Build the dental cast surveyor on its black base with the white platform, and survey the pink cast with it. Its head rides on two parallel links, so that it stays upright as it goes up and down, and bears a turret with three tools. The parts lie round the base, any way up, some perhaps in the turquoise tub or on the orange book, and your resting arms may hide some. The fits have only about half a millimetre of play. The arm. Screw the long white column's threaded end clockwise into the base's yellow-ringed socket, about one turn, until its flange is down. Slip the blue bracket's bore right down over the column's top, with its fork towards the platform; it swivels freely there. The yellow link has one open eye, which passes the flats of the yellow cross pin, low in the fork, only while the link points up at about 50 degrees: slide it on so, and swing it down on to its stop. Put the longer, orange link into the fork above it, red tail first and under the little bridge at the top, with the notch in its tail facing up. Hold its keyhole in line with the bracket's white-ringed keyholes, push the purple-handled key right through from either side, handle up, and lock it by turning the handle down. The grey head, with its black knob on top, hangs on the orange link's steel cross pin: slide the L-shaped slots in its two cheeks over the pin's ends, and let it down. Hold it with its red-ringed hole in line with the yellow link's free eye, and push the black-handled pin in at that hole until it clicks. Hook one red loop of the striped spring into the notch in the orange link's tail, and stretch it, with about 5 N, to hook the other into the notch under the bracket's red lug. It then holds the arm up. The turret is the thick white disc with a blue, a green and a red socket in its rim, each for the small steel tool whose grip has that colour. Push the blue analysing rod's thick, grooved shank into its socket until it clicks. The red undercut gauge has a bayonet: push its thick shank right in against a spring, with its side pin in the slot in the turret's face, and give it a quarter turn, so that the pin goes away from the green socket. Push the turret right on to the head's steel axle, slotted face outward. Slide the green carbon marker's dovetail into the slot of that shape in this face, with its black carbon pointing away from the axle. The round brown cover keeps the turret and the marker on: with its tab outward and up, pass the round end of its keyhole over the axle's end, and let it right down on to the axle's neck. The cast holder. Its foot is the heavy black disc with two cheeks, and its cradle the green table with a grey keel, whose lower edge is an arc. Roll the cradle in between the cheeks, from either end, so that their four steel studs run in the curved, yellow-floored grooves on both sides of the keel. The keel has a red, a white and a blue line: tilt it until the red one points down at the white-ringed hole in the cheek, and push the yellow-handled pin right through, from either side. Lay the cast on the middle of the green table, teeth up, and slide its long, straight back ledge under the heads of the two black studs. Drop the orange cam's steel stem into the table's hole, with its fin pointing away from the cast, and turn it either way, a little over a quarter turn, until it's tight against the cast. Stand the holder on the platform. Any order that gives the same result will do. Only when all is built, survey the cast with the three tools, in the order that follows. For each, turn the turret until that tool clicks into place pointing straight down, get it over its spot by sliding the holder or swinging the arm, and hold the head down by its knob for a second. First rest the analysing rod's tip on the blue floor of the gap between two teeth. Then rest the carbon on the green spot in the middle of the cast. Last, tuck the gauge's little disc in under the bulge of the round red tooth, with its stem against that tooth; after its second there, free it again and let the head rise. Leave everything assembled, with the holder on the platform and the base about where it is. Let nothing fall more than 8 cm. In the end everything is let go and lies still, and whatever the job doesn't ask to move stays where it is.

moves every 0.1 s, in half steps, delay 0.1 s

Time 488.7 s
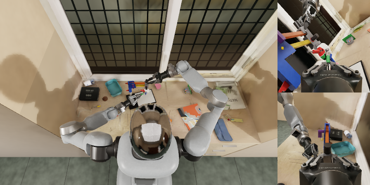C559 R513757423412547488484495599022e617711354 L504790419580508559540566437011e389739317

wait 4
L499502502
L498502503502502501491
hold
hold
hold
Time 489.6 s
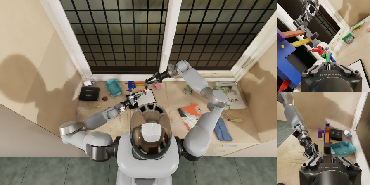C559 R513757423412547488484495599022e617711354 L503791419581508559539567437011e389739317

hold
L500498503
L502500504
L501500506
L501498506
L500498507
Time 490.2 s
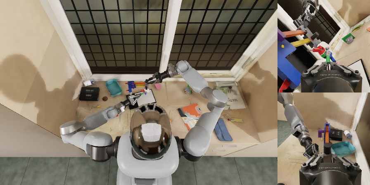C559 R513757423412547488484495599022e617711354 L503791420581508558539567437011e389739317

L500498507
L499498509
L500498510
L499498509
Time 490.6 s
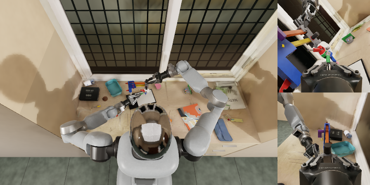C559 R514757423412547489485495599022e617711354 L503791420581508558538567436011e389739318

L497496508
L498496506
L498496506
L498496506
L498496506
L498496506
L498496506
L498498506
L498498506
L498498506
L497498505
L497498505
L498498503
L498498503
L497498505
L497498505
L498498499
L499498494
L501498491
L501498488
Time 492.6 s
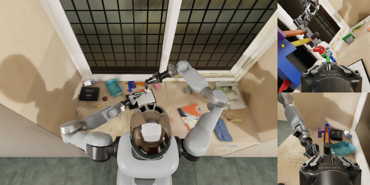C559 R514757423412547488484495599022e617711354 L504791420581508558539567437011e389739318

L500496493
L501496496
L501496498
L500496500
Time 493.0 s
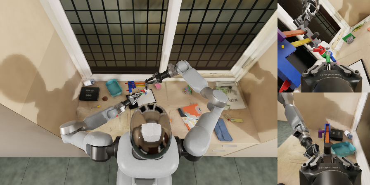C559 R513757422412547488484495599022e617711354 L504791420581509559539567437011e389739317

L500496503
L500496503
L499496504
L501496506
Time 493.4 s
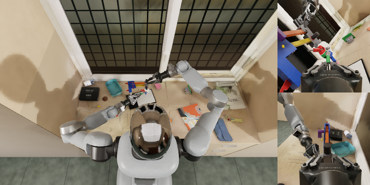C559 R513757423412547488484495599022e617711354 L503791420581509558539567436011e389739318

L500496507
L500496507
L498494506
L498494506
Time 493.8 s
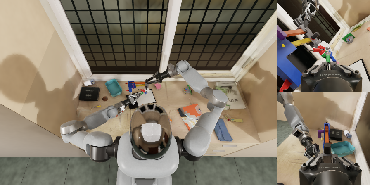C559 R514757423412547489485495599022e617711354 L504791421581509558538567436011e389739318

L499494504
L499494504
L499494504
L498494506
L498494506
L499494504
L499494504
L499496504
L499496504
L499494504
L498494503
L498494499
L499496494
L500496490
L502496487
L504496491
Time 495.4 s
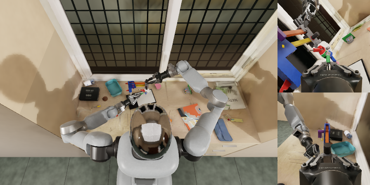C559 R514757423412547488484495599022e617711354 L504791420581509558539567436011e389739318

L505498493
L504498498
L503498500
L504498501
L503498502
L503496502
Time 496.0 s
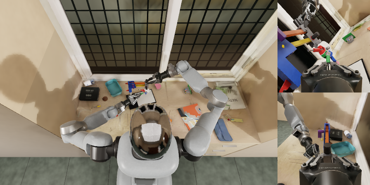C559 R513757423412547488484495599022e617711354 L504791420580509559539567437011e389739318

L502496504
L501496506
L501496506
L501496506
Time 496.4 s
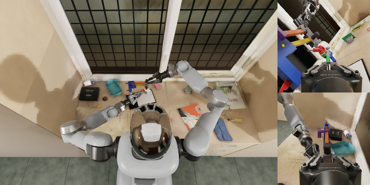C559 R514757423412547489485495599022e617711354 L504791421581509558538567436011e389739318

L499496504
L500496503
L500494503
L500494503
L500496503
L499496504
L500496503
L500496503
L500494503
L500494503
L500496503
L500496503
L501496498
L502496494
L502496490
L503496485
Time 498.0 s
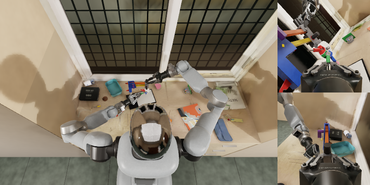C559 R514757423412547489485495599022e617711354 L504791421581509558539567437011e389739318

L502500490
L505502493
L504502498
L504502498
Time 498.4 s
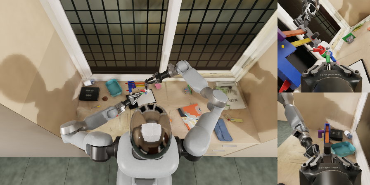C559 R513757423412547488484495599022e617711354 L504791420580508559539567437011e389739318

L503502500
L502500501
L503500502
L502500504
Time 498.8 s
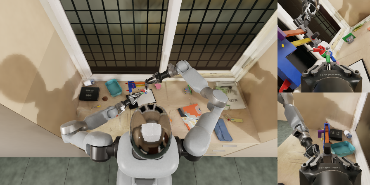C559 R514757423412547489484495599022e617711354 L504791421581508559539567437011e389739318

L501500506
L501500506
L501500506
hold
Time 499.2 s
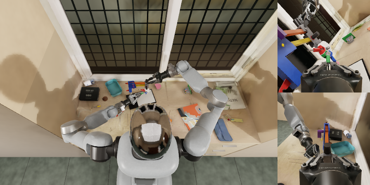C559 R514757423412547489485495599022e617711354 L504791421581508558539567436011e390739318

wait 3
L500498497
L501498491
L502500487
L501500484
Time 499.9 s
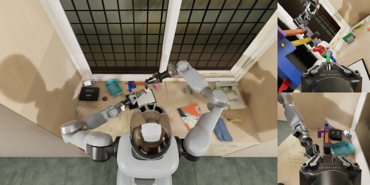C559 R514757423412547489485495599022e617711354 L504791421581508559539567437011e390739318

L502500487
L500502490
L499502494
L500502497
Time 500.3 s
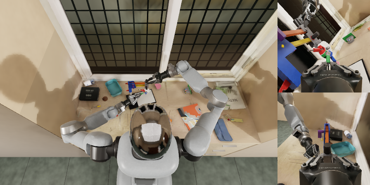C559 R513757423412547488484495599022e617711354 L504791420580508559539567437011e389739318

L501502498
L500502500
L499502502
L499502504
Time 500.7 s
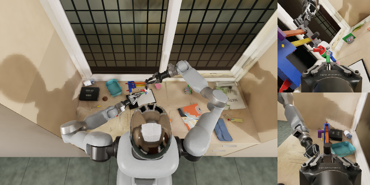C559 R513757423412547488484495599022e617711354 L504791421581508558539567437011e389739318

L499502504
L498500506
L498500503
L498500503
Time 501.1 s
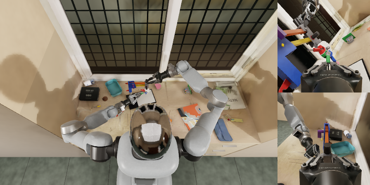C559 R514757423412547489485495599022e617711354 L504791421581508558539567436011e390739318

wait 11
L497500498
L499500492
L499500487
L499500484
L498502489
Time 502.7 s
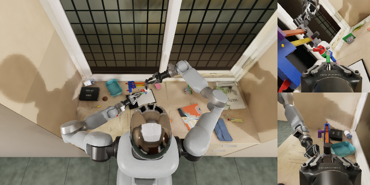C559 R513757423412547488484495599022e617711354 L504791420581508559539567437010e390739318

L499504492
L498504496
L500504497
L500504500
L499504502
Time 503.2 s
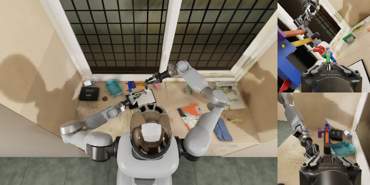C559 R513757423412547488484495599022e617711354 L504791420581508558539567437010e389739318

L498504503
L498504503
L497502505
L497502505
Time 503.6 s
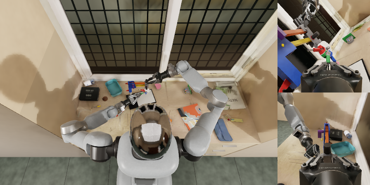C559 R513757423412547488484495599022e617711354 L504791421581508558539567437010e390739318

L497502505
L495500504
L496500502
L496500502
L496500502
L496500502
L496500502
L496500502
L496500502
L496500502
L496500502
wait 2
L497502498
L496502492
L496504488
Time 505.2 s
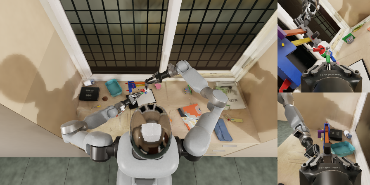C559 R513757423412547488484495599022e617711354 L504791421581508558539567436010e390739318

L498506486
L500506490
L500506493
L502506494
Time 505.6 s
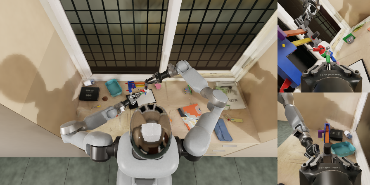C559 R513757422412547488484495599022e617711354 L503791420581508558539567437010e389739318

L502506494
L502506494
L502504494
L502504494
L502502497
L502502497
L502502497
L502502497
L502502497
L502502497
L502502497
L502502497
L502502497
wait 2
R500500500500500500514
R500500500500500500509
R500500500500500500507
R500494503
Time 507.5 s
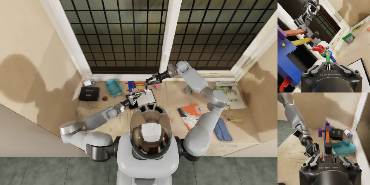C559 R514758422413547488484496599030e617711354 L503791420581508558539567437010e389739317

R500494503
R499496502
R499496502
R500496503
R500496503
R499496502
R499496502
R499496502
R499494502
R499494502
R499496502
R499496502
R499496502
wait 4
R525488503 L518492488496500495491
R550474506 L536484476493500493491
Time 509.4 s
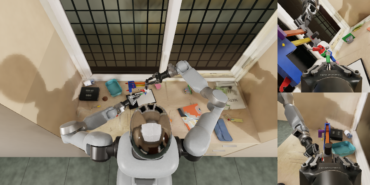C559 R514757422413547488484496599030e618711354 L503791419581508558539567437010e389739317

R571472506496504502500 L546480469486502488491
R578478501495506504500 L545478470481502482491
R563490497495506504500 L535484478483500486491
R559502485489510509500 L531488480485500487491
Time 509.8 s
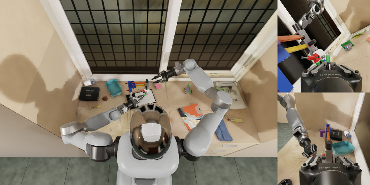C559 R526752423411545488486498599030e623710350 L510788414582507558545556430010e389740317

R561512469482512512500 L528486481481500485491
R562520467482512512500 L525488481483500486491
R554520465482512515500 L527486482481500485491
R551526458479512517500 L529486483477500481491
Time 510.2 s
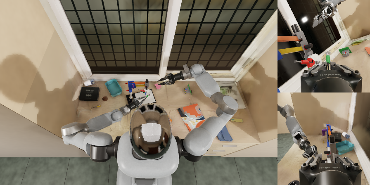C559 R537753418407535491493507600030e629712342 L516787410582506557550541424011e390741316

R543526467483510510500 L521488488485502487491e508516489
R538526466482510512500 L521488488485500487491e509516487
R541524458477514518500 L524488487477498481491
R536530466483510510500 L522486486484502484491
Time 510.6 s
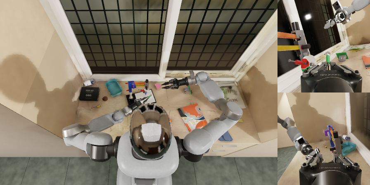C559 R545756412403523495499520598030e635716334 L520785408582504556554524419011e392744314

R534530465483510510500 L522488486486502485491
R534526458480514518500 L525486486477498481491
R548546446473516521500 L536482476473500479491
R542544447472516519500 L537480475474502477491
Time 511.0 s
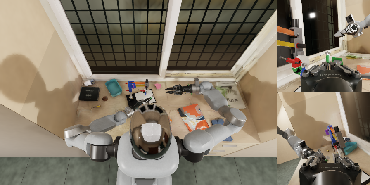C559 R552761405401512501505534594030e639719325 L525783404583502556556504417011e393746314

R533542450472516519500 L543478474474500477491
R531542449475516519500 L549478468473500479491
R518544449475516519500 L550474467481500485491e521528483
R509542448472516519500 L546476469490500490491e521528483
